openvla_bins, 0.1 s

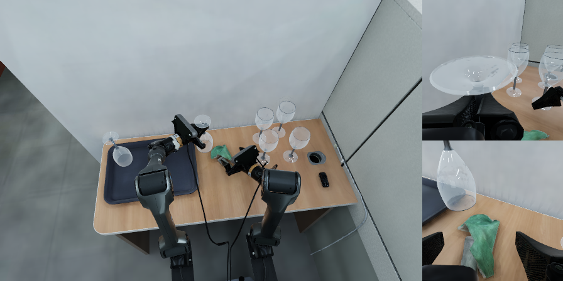R 93 67 1103, -53 -37 76, 80 -51 31, 99. L -24 -58 1046, 78 -42 46, 61 66 -43, 7. Camera 1047, -3 -54 -84

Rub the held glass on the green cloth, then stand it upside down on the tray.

128 128 128 128 128 128 255 128 128 128 128 128 128 0
